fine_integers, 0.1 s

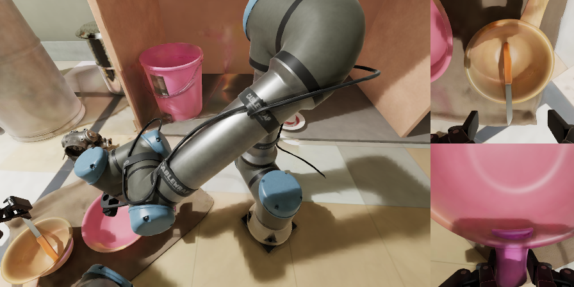R 224 -29 72, -6 -26 -96, 89 -45 7, 41. L 361 320 185, 29 5 -95, -15 99 1, 87. Camera -128 -12 692, 57 -39 -72, -59 -81 -3
22422,-2897,7170,25056,15220,-2770,4130,36105,31966,18520,-2122,28330,401,8737

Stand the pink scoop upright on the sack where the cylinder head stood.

22357,-3010,4842,25033,15234,-2791,168,36099,31983,18531,-2117,28323,404,8760
